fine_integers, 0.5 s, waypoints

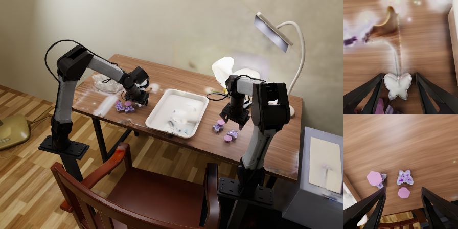R 284 -314 78, 16 -7 -98, -39 -92 0, 70. L 385 183 15, 47 -7 -88, -16 -99 -1, 69. Camera -608 -261 872, 72 20 -66, 27 -96 2
28423,-31424,7756,30269,-6216,2711,7031,38548,18338,1454,30108,-2510,7528,6889

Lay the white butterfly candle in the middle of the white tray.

28434,-31417,7759,30265,-6233,2712,6970,38564,18328,1451,30098,-2507,7543,3878
